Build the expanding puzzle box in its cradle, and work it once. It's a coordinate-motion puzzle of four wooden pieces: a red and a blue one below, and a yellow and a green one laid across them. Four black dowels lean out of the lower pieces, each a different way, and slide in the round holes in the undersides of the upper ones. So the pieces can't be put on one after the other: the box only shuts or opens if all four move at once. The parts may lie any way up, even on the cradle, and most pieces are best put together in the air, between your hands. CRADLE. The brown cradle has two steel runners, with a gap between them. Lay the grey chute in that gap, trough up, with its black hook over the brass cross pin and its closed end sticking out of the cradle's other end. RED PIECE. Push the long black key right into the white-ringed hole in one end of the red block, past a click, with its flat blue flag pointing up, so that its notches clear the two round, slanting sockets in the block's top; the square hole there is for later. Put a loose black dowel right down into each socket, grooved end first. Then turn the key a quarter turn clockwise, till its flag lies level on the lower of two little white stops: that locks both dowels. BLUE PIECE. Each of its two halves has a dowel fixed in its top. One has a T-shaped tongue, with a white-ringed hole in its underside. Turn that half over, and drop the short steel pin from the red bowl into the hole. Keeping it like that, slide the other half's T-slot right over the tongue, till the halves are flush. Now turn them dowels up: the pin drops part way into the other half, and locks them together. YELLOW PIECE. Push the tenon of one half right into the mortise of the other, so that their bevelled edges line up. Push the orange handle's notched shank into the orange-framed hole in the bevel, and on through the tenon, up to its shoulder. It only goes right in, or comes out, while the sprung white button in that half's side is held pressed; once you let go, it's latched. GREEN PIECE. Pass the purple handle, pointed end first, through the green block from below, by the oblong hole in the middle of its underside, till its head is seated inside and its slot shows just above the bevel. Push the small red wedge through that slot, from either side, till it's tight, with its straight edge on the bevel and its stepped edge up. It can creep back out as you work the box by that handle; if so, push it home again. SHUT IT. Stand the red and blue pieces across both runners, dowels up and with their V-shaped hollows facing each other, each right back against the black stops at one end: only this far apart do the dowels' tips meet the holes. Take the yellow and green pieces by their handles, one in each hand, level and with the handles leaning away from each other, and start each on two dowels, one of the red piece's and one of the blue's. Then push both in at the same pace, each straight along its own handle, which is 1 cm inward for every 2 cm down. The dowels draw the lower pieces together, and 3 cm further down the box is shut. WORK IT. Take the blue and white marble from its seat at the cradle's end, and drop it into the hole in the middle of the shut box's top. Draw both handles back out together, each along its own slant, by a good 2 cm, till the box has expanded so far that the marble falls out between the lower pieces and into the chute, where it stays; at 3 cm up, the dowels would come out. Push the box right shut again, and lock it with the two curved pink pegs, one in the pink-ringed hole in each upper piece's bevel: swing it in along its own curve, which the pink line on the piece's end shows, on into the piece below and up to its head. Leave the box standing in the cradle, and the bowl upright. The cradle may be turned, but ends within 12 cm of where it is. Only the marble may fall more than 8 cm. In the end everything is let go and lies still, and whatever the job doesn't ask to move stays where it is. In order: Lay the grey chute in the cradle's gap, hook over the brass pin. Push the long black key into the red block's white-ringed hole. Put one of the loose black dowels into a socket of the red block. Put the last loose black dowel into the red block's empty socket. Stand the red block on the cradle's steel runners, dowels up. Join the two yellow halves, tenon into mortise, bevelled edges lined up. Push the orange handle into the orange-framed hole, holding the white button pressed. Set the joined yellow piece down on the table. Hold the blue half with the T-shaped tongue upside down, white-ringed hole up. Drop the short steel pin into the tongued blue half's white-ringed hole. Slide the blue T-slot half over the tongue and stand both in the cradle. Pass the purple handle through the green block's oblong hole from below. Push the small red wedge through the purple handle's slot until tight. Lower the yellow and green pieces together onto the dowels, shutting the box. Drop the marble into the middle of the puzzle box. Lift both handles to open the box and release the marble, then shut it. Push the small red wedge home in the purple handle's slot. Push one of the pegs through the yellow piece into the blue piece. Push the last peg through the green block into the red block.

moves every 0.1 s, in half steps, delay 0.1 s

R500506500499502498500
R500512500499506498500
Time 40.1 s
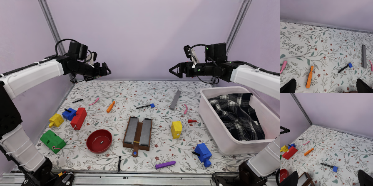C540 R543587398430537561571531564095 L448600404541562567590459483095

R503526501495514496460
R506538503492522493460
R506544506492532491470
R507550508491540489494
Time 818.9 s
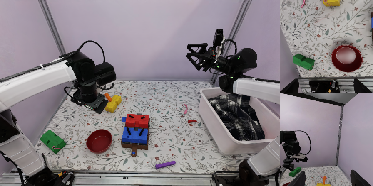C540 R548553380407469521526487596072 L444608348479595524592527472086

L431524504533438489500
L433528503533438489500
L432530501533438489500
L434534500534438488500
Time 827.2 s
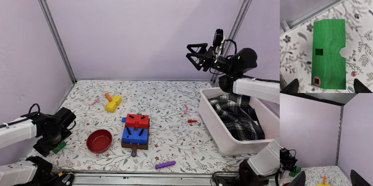C540 R548553380407469521526487596072 L396650331458586528551497586086

L487528521
L492524523503506498500
L495520524503506498500
L496518521
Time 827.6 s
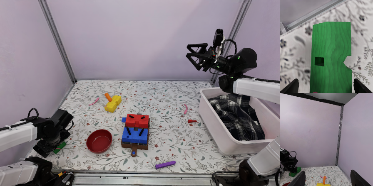C540 R548553380407469521526487596072 L393654332457585529551496586086

L497520515
L497518515
L497518515
L501512513
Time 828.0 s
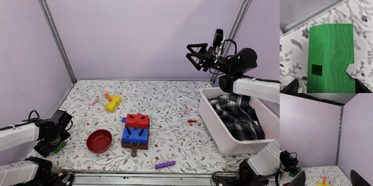C540 R548553380407469521526487596072 L391657333456585529551497586086

L504510511
L505510509502504495500
L506508506
L506508503
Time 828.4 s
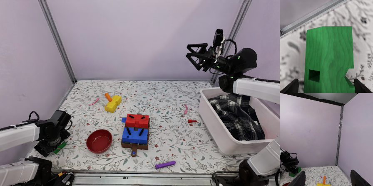C540 R548553380407469521526487596072 L390658334456585530552497585086

L507506505
L509506504
L508506502
L508506502
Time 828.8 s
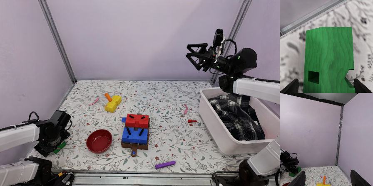C540 R548553380407469521526487596072 L390658335456584531552496585086

L508506502
L508506502
L508506502
L508506502
L507504501
L505504502
hold
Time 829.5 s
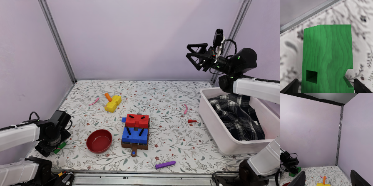C540 R548553380407469521526487596072 L391659335457585531553496585086

hold
hold
L500500500500500500460
L500500500500500500460
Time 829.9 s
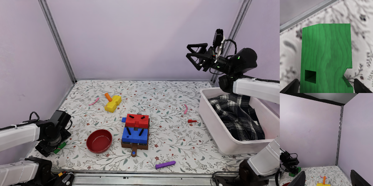C540 R548553380407469521526487596072 L391659335458586531553495585079

L500500500500500500460
L500500500500500500460
L500500500500500500460
L500500500500500500460
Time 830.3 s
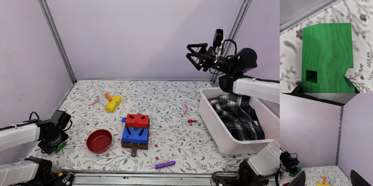C540 R548553380407469521526487596072 L391659335458586531553496585060

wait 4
L502494499
L504486500
L506468499
L506450499
R498502497497498499500 L517428502502506503490
R494506494493498499500 L528414509506510506490
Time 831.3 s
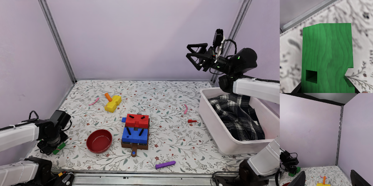C540 R548553380407469521526487596072 L391658333458586528553498585060

R491512489484496500522 L544414512506518515490
R488520486474496499522 L548420508505520522490
R487530480462496498514 L554430506506526531490
R488532475454496500500 L555436508508528535490
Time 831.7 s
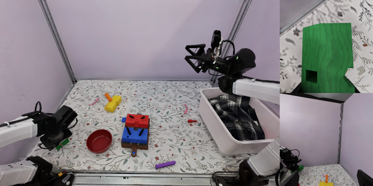C540 R546556380407471522525494597093 L401648335461585535566499575060

R487536473447496500500 L560438512510530538490
R487540477443498500500 L560438517514530538490
R486544483438498500500 L565434521517532539490
R486548483436498501500 L566432523520534537490
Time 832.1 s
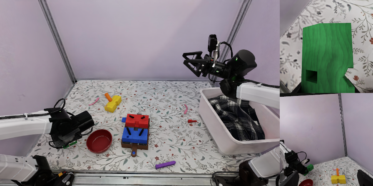C540 R544560376406477524521515597093 L413644335457580542580512559060

R486550483436498499500 L566432525519536538490
R486552483436498499500 L569432525518538536490
R487550480437498498500 L569430525519540538490
R486550478437498498500 L572430526519544538490
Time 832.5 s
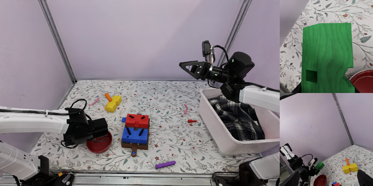C540 R541566374405484527519538590093 L424640336456574551587522544060

R487552477437498498500 L574428525517546539490
R486552476437498498500 L574428525515548540490
R488552475437498498500 L578426525514550542490
R485552474437498498500 L578428525514552542490
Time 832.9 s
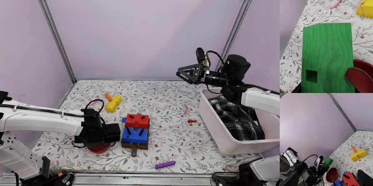C540 R539572371404493528518562576093 L436636338459567562591532526060

R487550473437496498500 L580428524515554544490
R486550471438496500500 L581428526515554544490
R488548470440496499500 L584426524517554543490
R487548468440496499500 L587426525516554541490
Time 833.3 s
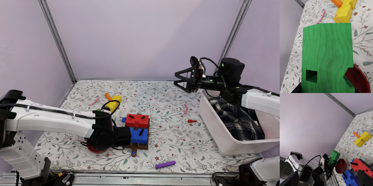C540 R536581368404503527517583552093 L450631340466560572588548502060

R486544467440496499500 L591424523516556541490
R486544467440494499500 L593424523517556539490
R486544467440494499500 L600426524519556538490
R486544467441494501500 L602426523520554535490
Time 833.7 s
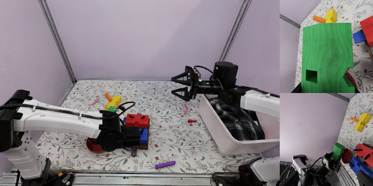C540 R533587365403511523517594530093 L460626341473556579578560484060

R485548465440494499500 L606426521520554535490
R483552466438494500500 L607424520520554532490
R484552468438492500500 L607422520519554530490
R482554469437492498500 L609422519519554530490
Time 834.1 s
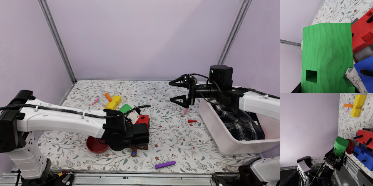C540 R531593361403517519518598504093 L473622343485553584560572465060

R482552469440492499500 L607422520520550528490
R480546465445490501500 L598424519520544523490
R485536469455490502500 L579430515519534517490
R480530472463490503500 L569434512518528511490
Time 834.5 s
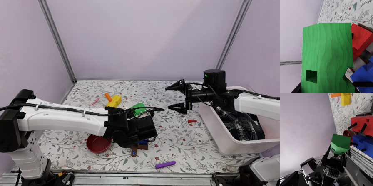C540 R529600359403522514519596478093 L486618346499551586537580453060

R477526476467490502500 L560438510516524507490
R475524475472490504500 L556440510514520504490
R482516480481492504500 L545446507511512496490
R482508485489494504500 L540448505509508492490
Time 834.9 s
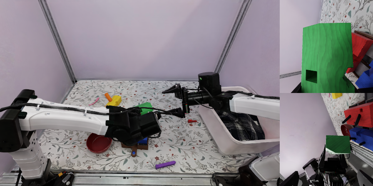C540 R525605356403525508520590461093 L493615347506548587520585452060

R482502487494494506500 L533452502508506489490
R480502488495494507500 L531454503508506489490
R480504493497494506500 L531454501508506486490
R482504496498496505500 L529454502508504486490
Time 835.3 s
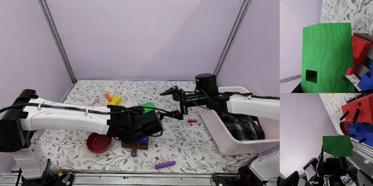C540 R523606354403525505520588457093 L495614348507548587515586451060

R480502497 L526454501507502484490
R485500497 L522456502507500484490
R490496499503498505500 L522456502508498482490
R496494500505498504500 L522454502508498482490
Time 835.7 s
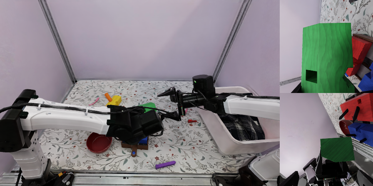C540 R521608354403525504520587455093 L496614348509548587513586451060

R498494501505498504500 L522454502508498482490
R497494499505498504500 L522454502508498482490
R497494499 L522454502508498482490
R497494499 L522454502508498482490
R497494499505498504500 L517460502506498483490
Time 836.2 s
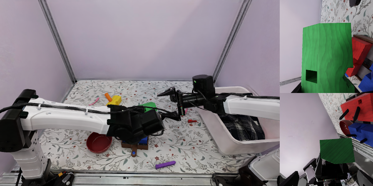C540 R521608354403525504520587455093 L497612348509548587514586451060

R497494499505498504500 L508472502507498487490
R497496499 L501484502506498494490
R497496499 L496488500505496497490
L496488500
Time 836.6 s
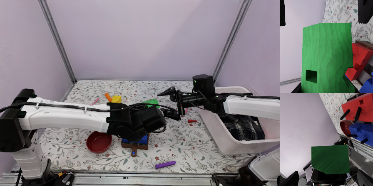C540 R521607354403524504520587455093 L499610348512546588518586452060

L496488500
L496490500
L494490501
L493492499
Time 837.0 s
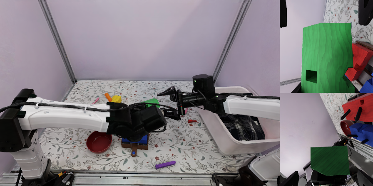C540 R521607354403524504519588456093 L499609348512546588519586452060

L493492499
R500502496 L493494499
R500504496 L493492499
R500504496 L493492499
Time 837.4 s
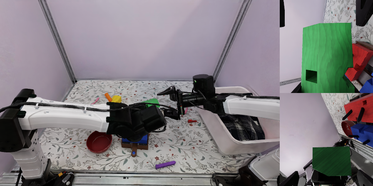C540 R520607355403523505519589457093 L499609348512546588519586452060

R500502496 L493492499
R500502496 L493492499
R500502496 L493492499
R500502496 L493494499
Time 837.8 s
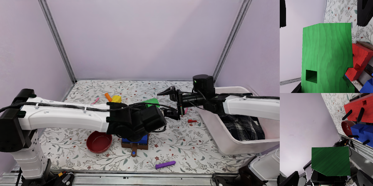C540 R520607355403523505519589457093 L499609348512546588519586452060

R500502496 L496496500
R500502496 L497496499
R500502496
R499500494498496501500
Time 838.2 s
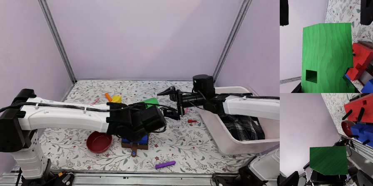C540 R520607355403523504519589457093 L498609348511545589520587454060

R499498494
R500498496
hold
hold
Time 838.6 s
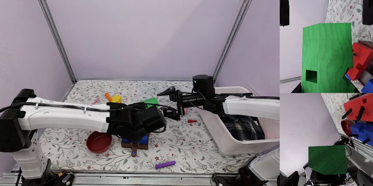C540 R520607354403522503519588457093 L498608348511545589520587454060

hold
hold
R496500500
R491502500503500501500
R482504501
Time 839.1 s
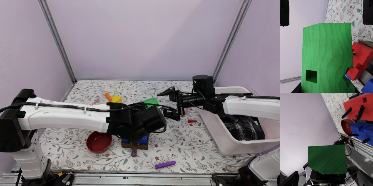C540 R520607354403522503519588457093 L498608348511544589520587454060

R472502504
R465504508505502502500
R462504514505504502500
R470496517508506502500
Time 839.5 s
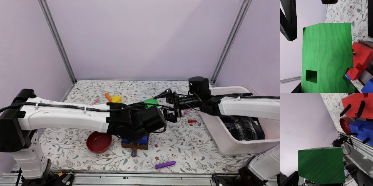C540 R517609352403522500520588457093 L498608348511544589520587454060

R472486520509508504500
R475480521510508506500
R472480520509508504500
R477480520509508504500
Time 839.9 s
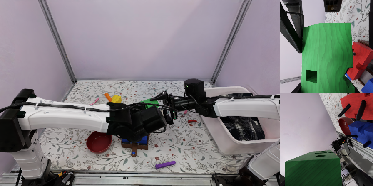C540 R513612352403523499521587456093 L498608348511545589520587454060

R477476520509508504500
R477476520509508504500
R478476522509506504500
R481476520509506504500
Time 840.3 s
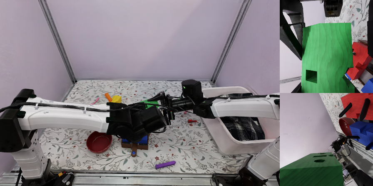C540 R510613351403523499521588457093 L498609348510545589519587454060

R485476522507506505500
R488474520507508505500
R490474519509506504500
R492474518509506504500
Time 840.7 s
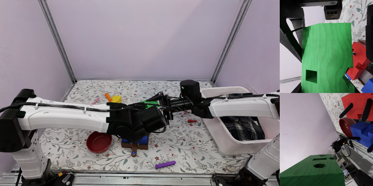C540 R508613352403523499521588456093 L498608348510545589519587454060

R492474518509506504500
R492474518509506504500
R492474518509506504500
R492474518509506504500
R492474518509506504500
R493476516506506503500
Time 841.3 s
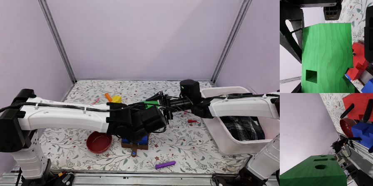C540 R508612352403522500520588457093 L498608348511544589520587454060

R497484511505504502500
R498494505
hold
hold
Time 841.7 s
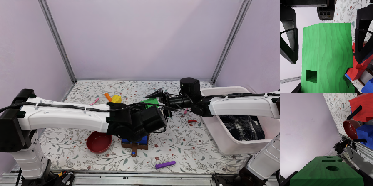C540 R507610354402521502519589459093 L498608348511544589520587454060

R500498500500500500460
R500498500500500500460
R500498500500500500460
R502500499500500500460
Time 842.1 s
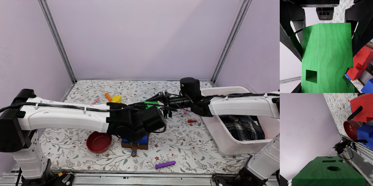C540 R507610354402521502518589459060 L498608348511545589520587454060

R502500499500500500460
R502500499500500500460
hold
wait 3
L500500500500500500515
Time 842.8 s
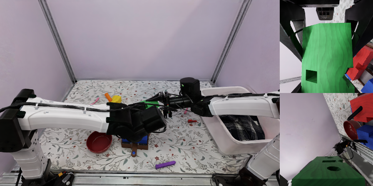C540 R507610354402521502518589459060 L498608348511545589520587454060

L500500500500500500515
L500500500500500500514
L499506498
L498512497495504503500
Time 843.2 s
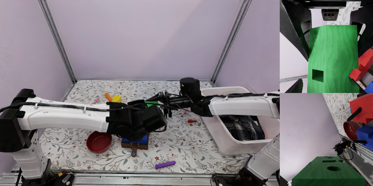C540 R507610355402522503518589459060 L498607349511542590522587456074

L498512497495504503500
L498512497495504503500
L498512497495504503500
L498512497495504503500
L498512497495504503500
L496512497496502505500
L496514497
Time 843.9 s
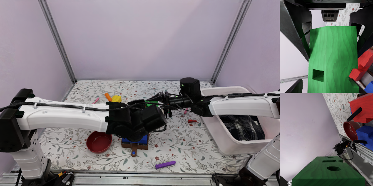C540 R507610355402521503518589459060 L499607348512543589522587455074

L496514497
L496514497
L496514497
L496514500
L496514500
L496514500
L495512498
L495512498
L496512500
L496512500
L496512500
L495512498
L495512498
L496512500
L496510500
L496510500
L496510500
L496510500
L496510500
L496510500
L496508493
L496506484498502505500
L495498471
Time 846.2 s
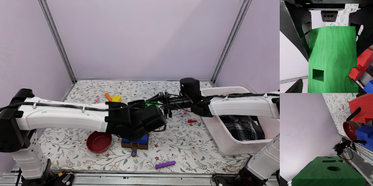C540 R507610354402522503519589459060 L499607348512544589521586454074

L494490457
L493484442496500500500
L492478436494498497500
L496482436486498492500
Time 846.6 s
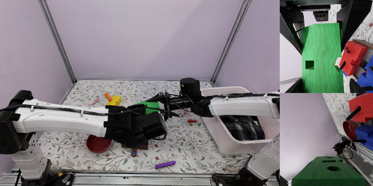C540 R507610354402522502519589459060 L499608342513546588518586452074

R499498503 L498500435478500489500
R499498503 L502528442466500489500
R499498503 L507546443458502487500
R499498503 L515556446452504483463
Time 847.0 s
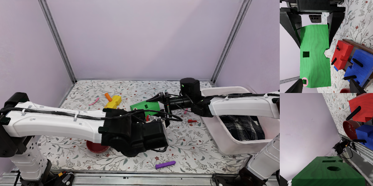C540 R507610354402522502519589459060 L499608332517554583521580444074

R499498503 L522562444445504480463
R499498503 L522568442443506479476
R499498503 L525572438443508479500
R499498503 L525574438443508479500
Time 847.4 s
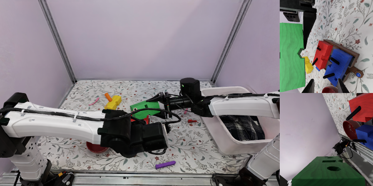C540 R508610354402521502519589459060 L501616326523570568525563426037

R499498503 L530572435442508478500
L533572436441508476500
L534570438441508476500
L536566441442506475500
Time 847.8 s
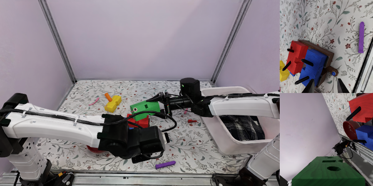C540 R508610354402522503519589459060 L503628317531583546525540412037

L537560443444506474500
L533540456456504479500
L533534465464504481500
L535528472470504483500
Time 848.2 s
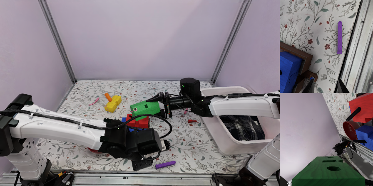C540 R508610354402522503519589459060 L506637310539588526524517405037

L530536476473504485500
L522534481479502491500
L522534486483500494500
L519534489486500496500
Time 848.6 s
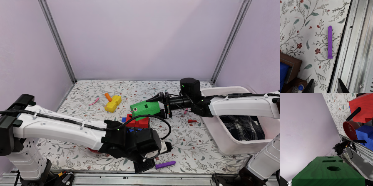C540 R508610354402522503519589459060 L509639307545588517523506403037

L517540493487500498500
L512548493488500502500
L510546497489500504500
L511544499490500503500
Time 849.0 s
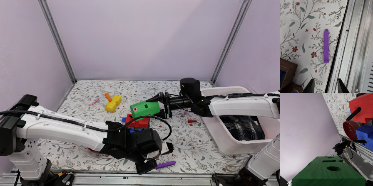C540 R508610354402522503519589459060 L511641306548587513523502403037

L511542499492498502500
L507538501493498504500
L504536500493498504500
L502532499493498504500
